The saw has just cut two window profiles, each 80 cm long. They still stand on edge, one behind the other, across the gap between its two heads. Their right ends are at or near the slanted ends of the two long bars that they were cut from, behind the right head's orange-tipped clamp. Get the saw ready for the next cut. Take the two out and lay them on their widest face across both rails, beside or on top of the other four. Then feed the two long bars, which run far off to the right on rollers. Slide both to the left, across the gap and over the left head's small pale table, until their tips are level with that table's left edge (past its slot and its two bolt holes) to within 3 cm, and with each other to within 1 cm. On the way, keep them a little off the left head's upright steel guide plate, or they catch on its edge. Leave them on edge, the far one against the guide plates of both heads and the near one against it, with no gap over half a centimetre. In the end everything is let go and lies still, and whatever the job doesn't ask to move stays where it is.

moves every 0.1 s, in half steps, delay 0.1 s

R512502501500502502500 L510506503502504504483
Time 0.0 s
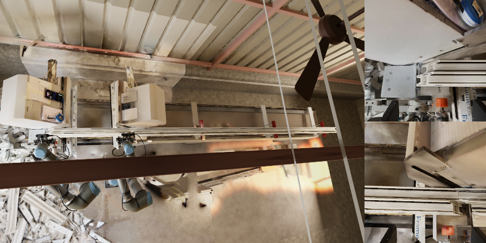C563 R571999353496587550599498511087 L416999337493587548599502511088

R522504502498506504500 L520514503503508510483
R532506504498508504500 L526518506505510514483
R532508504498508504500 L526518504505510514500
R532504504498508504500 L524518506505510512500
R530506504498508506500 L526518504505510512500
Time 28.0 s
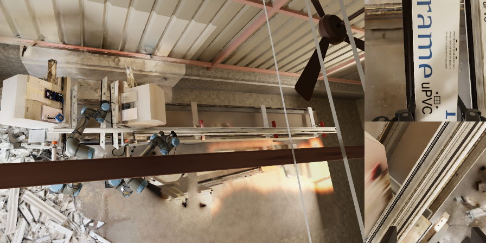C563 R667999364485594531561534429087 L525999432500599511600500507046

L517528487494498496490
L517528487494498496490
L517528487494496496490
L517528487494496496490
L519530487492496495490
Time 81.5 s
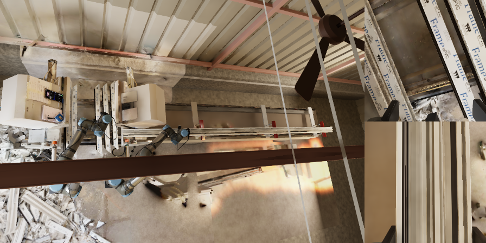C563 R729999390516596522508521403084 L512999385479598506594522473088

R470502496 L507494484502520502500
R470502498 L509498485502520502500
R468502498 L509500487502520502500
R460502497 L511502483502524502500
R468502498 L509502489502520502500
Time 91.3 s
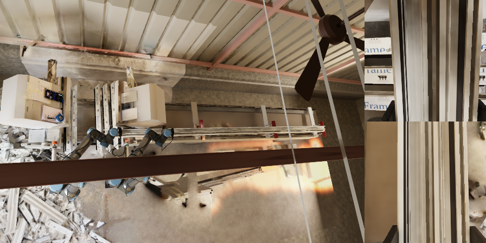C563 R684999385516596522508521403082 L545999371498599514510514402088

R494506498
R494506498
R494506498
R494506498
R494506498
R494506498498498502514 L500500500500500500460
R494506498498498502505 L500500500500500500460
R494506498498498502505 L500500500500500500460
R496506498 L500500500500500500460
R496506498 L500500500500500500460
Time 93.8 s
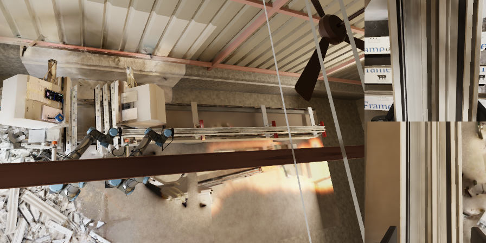C563 R682999383515597521509520402087 L544999371498599513510514401082

R496468494 L500496502
R496470494 L488496501
R496468494 L476496500
R495464492 L466496499
R495464492 L466496499
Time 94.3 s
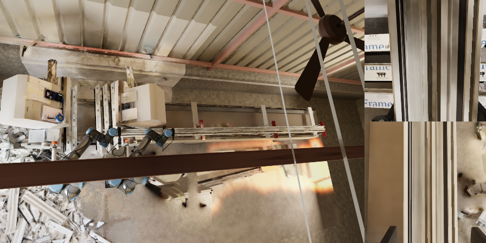C563 R681999382515597521509520402087 L541999370498599513510513401081

R495466492 L468496500502498500490
R494466494 L466496497
R494464494 L466496499
R496466494 L466496499
R498478496 L470496500
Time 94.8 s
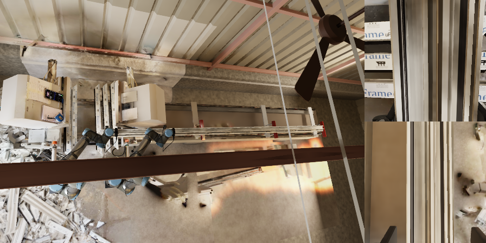C563 R679999380515597521509520402087 L534999370498599514511514402080

R500490498 L470496500500498500490
L468496500
L466496499
L466496499
L466496499
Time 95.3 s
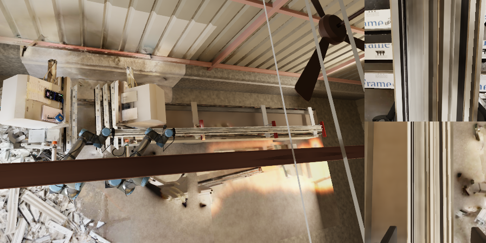C563 R679999380515597521509520402087 L527999369498599513512513402081

L468496500
L468496500502498500490
L470496500
L468496500
L466496499
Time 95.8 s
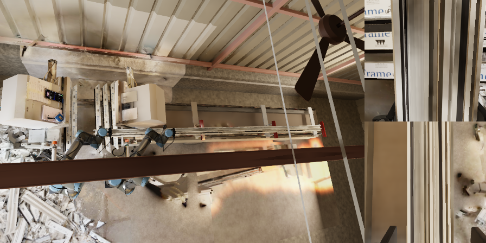C563 R679999380515597521509520402087 L520999368498599514513514402080

L466496499
L466496499500498500490
L466496499
L466496499
L468496498
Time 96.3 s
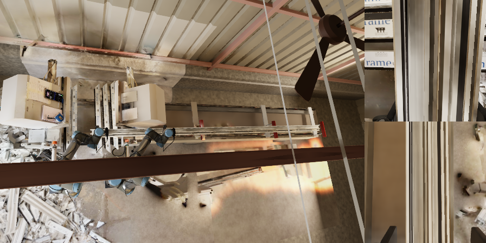C563 R679999380515597521509520402087 L512999368498599513513513402080

L468496500
L470496500502498498490
L468496500
L468496500
L466496499
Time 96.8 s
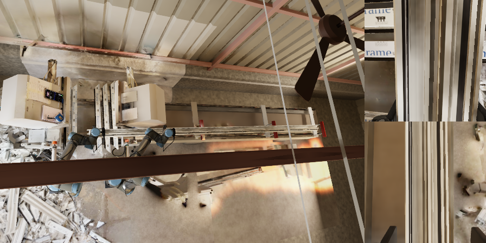C563 R679999380515597521509520402087 L505999367498599514514514402081

L466496499500498500490
L466496499
L468498500
L468498500
L468498500
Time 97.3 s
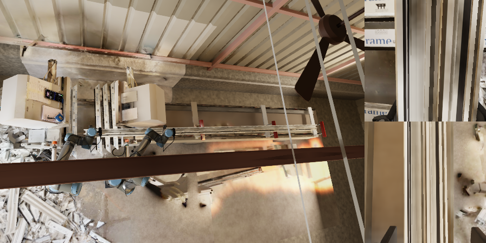C563 R679999380515597521509520402087 L498999367498599513515513402081

L466496497
L466496497500498500490
L466498497
L466498499
L466498499
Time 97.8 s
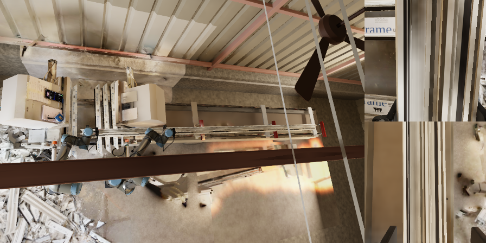C563 R679999380515597521509520402087 L490999366498599513515513402081

L470496500
L470496500502498500490
L468496500
L464496499
L464496499
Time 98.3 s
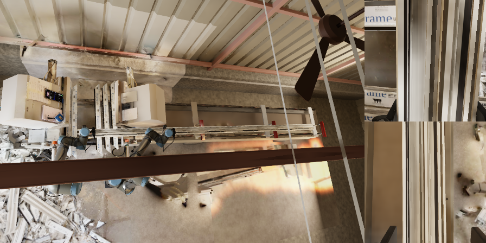C563 R679999380515597521509520402087 L483999365498599513516513402081

L466496499500498500490
L468496500
L468496500
L468498500
L470498500
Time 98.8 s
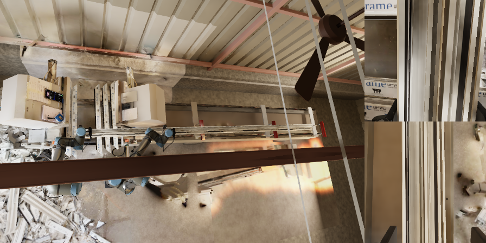C563 R679999380515597521509520402087 L476999364498599513517513402081

L474498500502498500490
L476496500
L478496500
L480496502
L482496503
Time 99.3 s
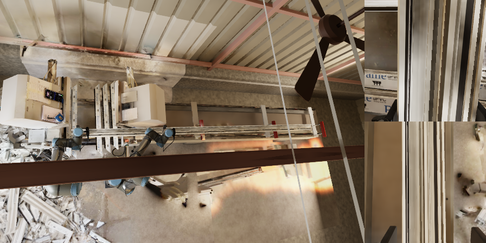C563 R679999380515597521509520402087 L471999364498599513517513402081

L484496503
L484496501
L486496501
L486496501
L488498503
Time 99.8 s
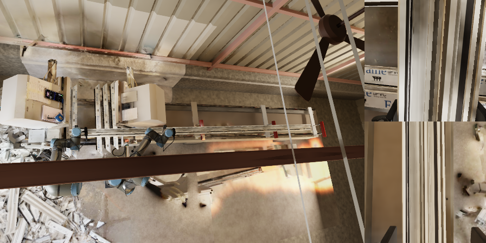C563 R679999380515597521509520402087 L468999364498599513517513402081

L490498503
L492498503
L490496501
L490496501
L492496501
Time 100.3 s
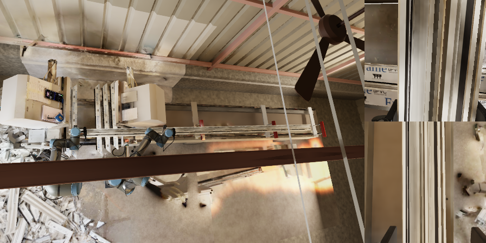C563 R679999380515597521509520402087 L466999364498599513517513402081

L494498502502498500490
L492498501
L492496501
L492496501
L494496502
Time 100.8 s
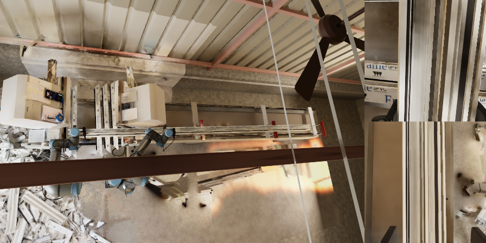C563 R679999380515597521509520402087 L465999364498599513518514403082

L492498503
L492498503
L492496503
L494496502
L496496502
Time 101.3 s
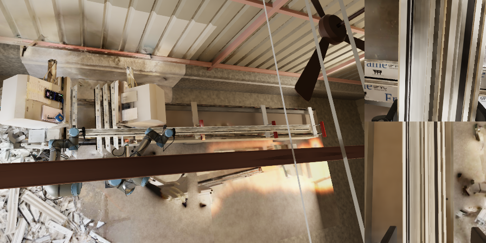C563 R679999380515597521509520402087 L464999364498599513518514403082

L498496502
L498498502
L498498502
L498498502
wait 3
L500498502500498502514
L500498502500498502507
L500498502500500500507
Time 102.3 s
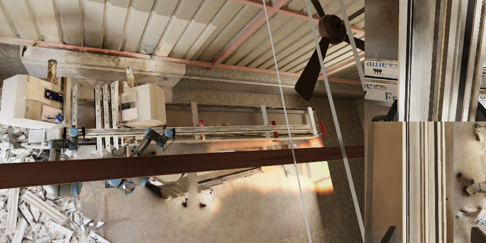C563 R679999380515597521509520402087 L463999363497599513519514403083

L500498502500502500505
hold
hold
hold
hold
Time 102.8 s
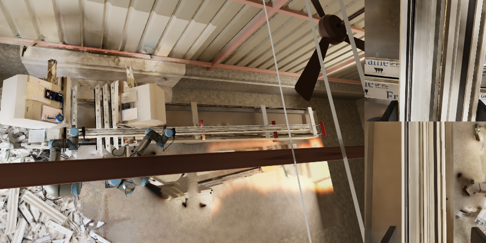C563 R679999380515597521509520402087 L463999364497599513518514403088

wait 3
L512500501
L524500504
L534500505
L532502504500502500500
L532502502
L532502502
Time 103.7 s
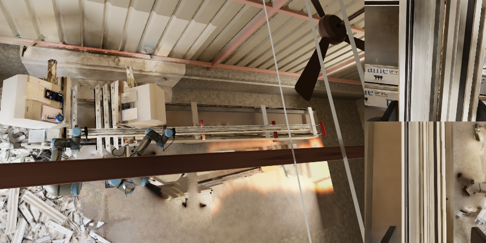C563 R679999380515597521509520402087 L469999364497599513517514402088

L532500504
L528500504500502500500
L528500504
L530500504
L534500505
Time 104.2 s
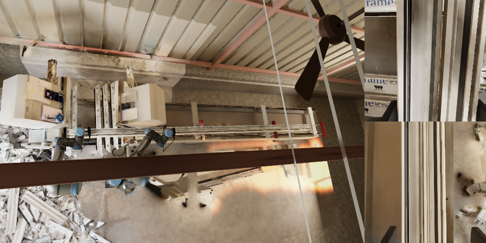C563 R679999380515597521509520402087 L477999365497599513516514402088

L532500502500502500500
L532502502
L532502502
L532500504500502500500
L528500504
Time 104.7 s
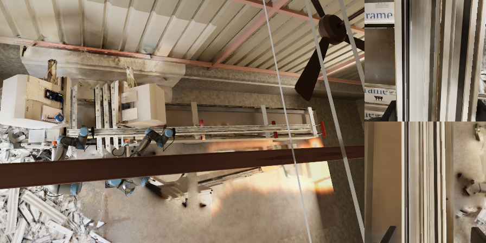C563 R679999380515597521509520402087 L484999366498599513515514402088

L528500504
L530502504
L532500504502502500500
L532502502
L532500504
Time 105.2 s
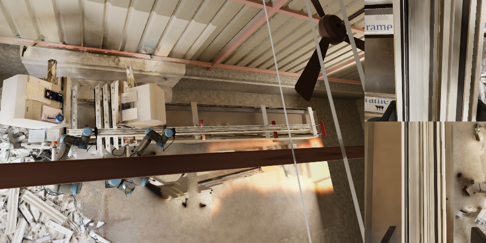C563 R679999380515597521509520402087 L491999367498599514513514402088

L534500505500502500500
L532500504
L528502502
L528502502
L530500504500502500500
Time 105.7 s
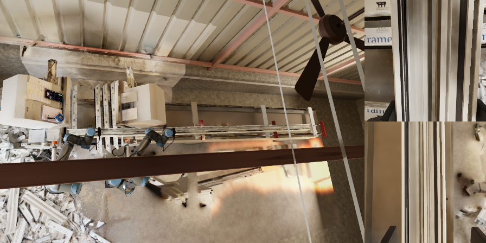C563 R679999380515597521509520402087 L498999367498599514512514402088

L532500504
L532502504
L532502502
L532502502500502500500
L532500502
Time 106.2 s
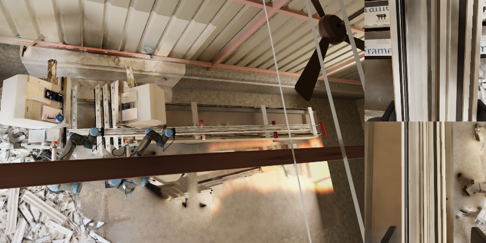C563 R679999380515597521509520402087 L506999368498599514511514402088

L530500504
L530500504500502500500
L530502504
L532502502
L532502502
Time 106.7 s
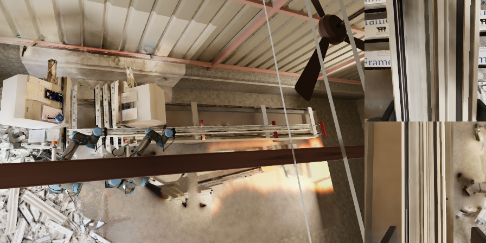C563 R679999380515597521509520402087 L513999369499599514509514401088

L532500502500502500500
L532502504
L532500504
L528502504500502500500
L528500502
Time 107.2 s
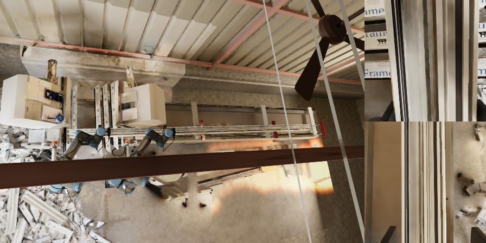C563 R679999380515597521509520402087 L520999370499599514508514401088

L528502502
L532500502
L532502504500502500500
L532502504
L532502504
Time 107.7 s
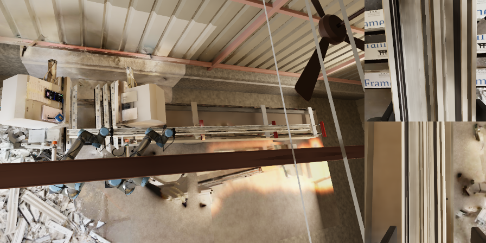C563 R679999380515597521509520402087 L526999371499599514507514401088

L532500502500502502500
L530500502
L526502502
L524502504
L522502504500502500500
